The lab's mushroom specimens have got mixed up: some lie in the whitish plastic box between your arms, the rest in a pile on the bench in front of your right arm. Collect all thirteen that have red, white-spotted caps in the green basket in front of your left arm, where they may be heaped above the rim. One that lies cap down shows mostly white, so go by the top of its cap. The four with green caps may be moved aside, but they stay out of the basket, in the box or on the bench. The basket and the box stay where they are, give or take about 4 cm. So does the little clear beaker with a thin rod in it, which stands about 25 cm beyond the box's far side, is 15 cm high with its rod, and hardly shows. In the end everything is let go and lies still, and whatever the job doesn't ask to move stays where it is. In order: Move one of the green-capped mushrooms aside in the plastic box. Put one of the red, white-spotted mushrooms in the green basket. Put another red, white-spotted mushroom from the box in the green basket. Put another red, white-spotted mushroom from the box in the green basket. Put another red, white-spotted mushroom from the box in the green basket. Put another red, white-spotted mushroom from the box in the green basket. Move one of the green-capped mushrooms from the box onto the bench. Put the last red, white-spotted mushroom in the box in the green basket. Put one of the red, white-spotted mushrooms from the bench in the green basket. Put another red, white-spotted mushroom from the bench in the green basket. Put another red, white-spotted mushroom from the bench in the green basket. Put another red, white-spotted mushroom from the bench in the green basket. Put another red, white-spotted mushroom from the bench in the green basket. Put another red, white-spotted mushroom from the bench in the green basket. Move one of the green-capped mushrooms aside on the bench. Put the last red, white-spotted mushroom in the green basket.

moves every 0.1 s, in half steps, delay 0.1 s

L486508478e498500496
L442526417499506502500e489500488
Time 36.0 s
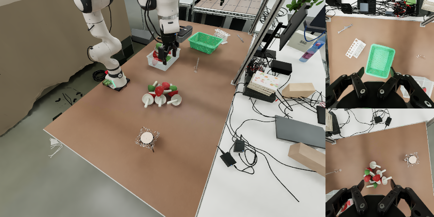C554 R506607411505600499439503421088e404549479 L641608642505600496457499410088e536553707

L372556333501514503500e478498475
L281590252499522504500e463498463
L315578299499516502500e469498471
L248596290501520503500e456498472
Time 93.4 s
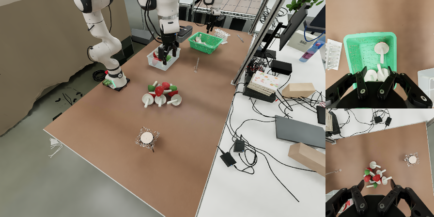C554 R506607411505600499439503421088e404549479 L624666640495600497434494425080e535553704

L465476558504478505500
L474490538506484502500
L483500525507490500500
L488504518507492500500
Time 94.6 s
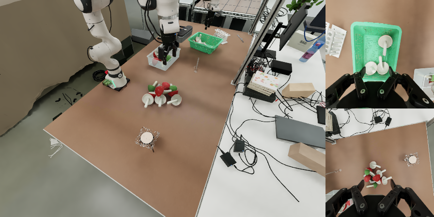C554 R506607411505600499439503421088e404549479 L620663648493600498442494419080e531551711

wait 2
L495502489e499500497
L479504467e498500492
L453508430501500498500e496500485
L421512388e491502474
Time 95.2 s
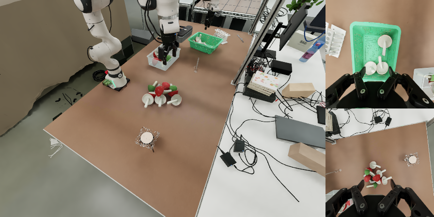C554 R506607411505600499439503421088e404549479 L618663645493600498442495419080e531551710

L385518352e486502467
L352524327501500496500e482504459
L321532315499498494500e478504454
L290540311497498493500e474506449
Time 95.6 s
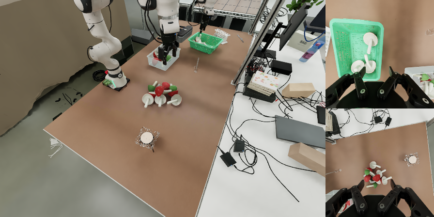C554 R506607411505600499439503421088e404549479 L596664622494600500441497419080e528551707

L350536369496498495500e484506460
L331538378e479506459
L304540386494496498500e475506459
L252542385494496498500e463508458
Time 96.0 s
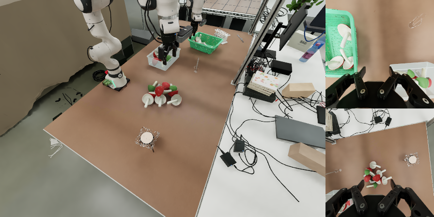C554 R506607411505600499439503421088e404549479 L566668603496600501440498420080e523552702

L304536411494496501500e471506464
L286538427494496501500e469508464
L281538445493496503500e466508468
L252542460494496505500e460508470
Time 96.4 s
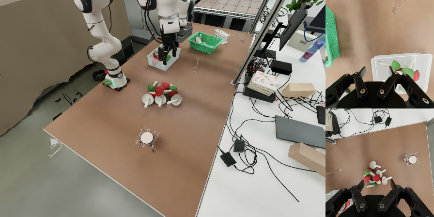C554 R506607411505600499439503421088e404549479 L531672592497600501440499420080e517552699

L238542477496496507500e456508472
L255540493496496507500e459508475
L296536504496494507500e466508479
L346530506496494507500e474508482
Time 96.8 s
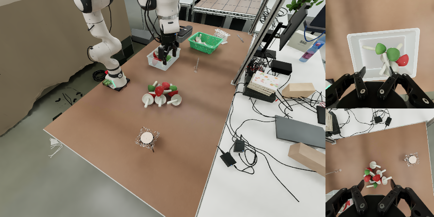C554 R506607411505600499439503421088e404549479 L492676593497600500440498420080e511553697

L402524501496494507500e484506484
L450518492496494507500e493504486
L478514485496496507500
L492514483496496507500
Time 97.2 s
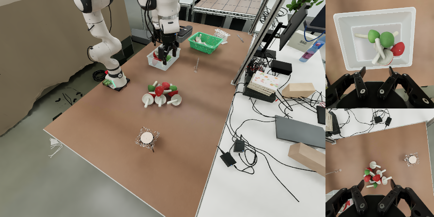C554 R506607411505600499439503421088e404549479 L480678595496600500440498420080e509553697

L495512482496496507500
L492512483496496507500
L490512483496498507500
L492512487498498506500
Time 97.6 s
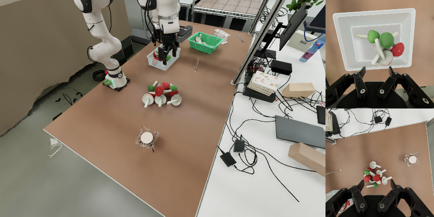C554 R506607411505600499439503421088e404549479 L480678594495600499442496419080e509553696

L494510491
L496506495
L498500496
L499496497
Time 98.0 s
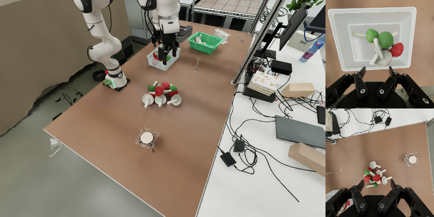C554 R506607411505600499439503421088e404549479 L480680593493600498443495418080e509553695

L499496497
L499496497
L499496497
L499496497
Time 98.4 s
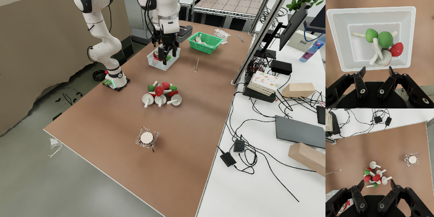C554 R506607411505600499439503421088e404549479 L480680593493600498442495419080e509553695

hold
hold
hold
hold
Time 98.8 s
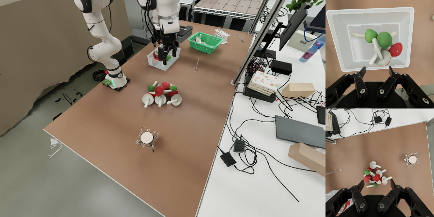C554 R506607411505600499439503421088e404549479 L479679593493600498442494419080e509553695

hold
L514506497497496508476
L526512491493492514476
L546524483488484525480
L562536479483478532489
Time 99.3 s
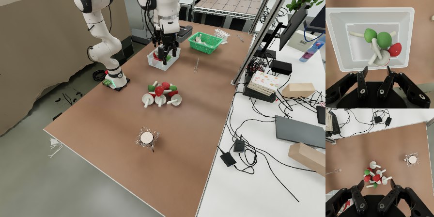C554 R506607411505600499439503421088e404549479 L481679591486599496445489417057e510554694

L560554483484482528500
L549566488488486518500
L523570491493492507500
L502570494494496501500
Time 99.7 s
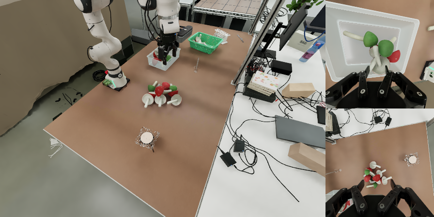C554 R506607411505600499439503421088e404549479 L488687588473596488455477414056e512555691

L490566493
L484564492
L483560493
L482556490
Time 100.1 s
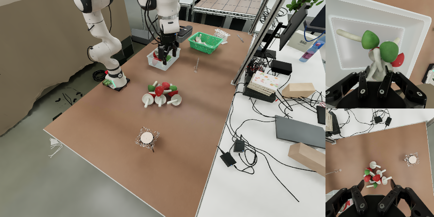C554 R506607411505600499439503421088e404549479 L487696588473596488456476414056e511557685

L488540489498500499460
L491524489498500499460
L495512489497500498460
L497504491496500499460
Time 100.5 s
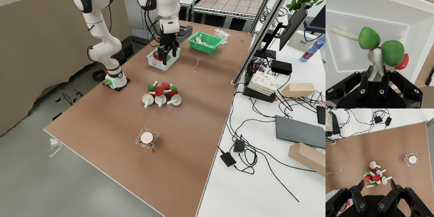C554 R506607411505600499439503421088e404549479 L486700587473596488456477414038e511559681

L499506494497500498462
L498506496497498498462
L499488497497498498463
L501468498
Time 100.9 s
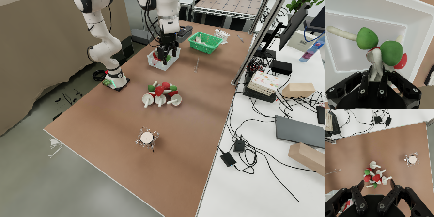C554 R506607411505600499439503421088e404549479 L485700586473595487455476414037e511559681

L502442501
L502418501
L504390505
L508372513
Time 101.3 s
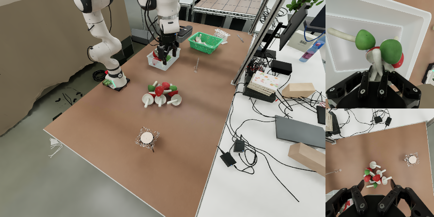C554 R506607411505600499439503421088e404549479 L485694584473595485455473415036e511557685

L520362523
L535360534506498499490
L541380540508498498490
L542400541508496498490
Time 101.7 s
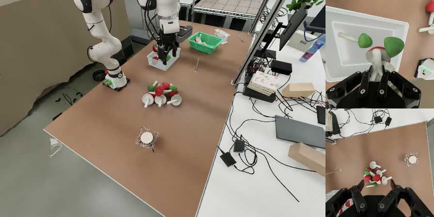C554 R506607411505600499439503421088e404549479 L487676584472595484454472415036e512553695

L533434537507496497490
L523462530507496497490
L515482527507496497490
L513492528509496497490
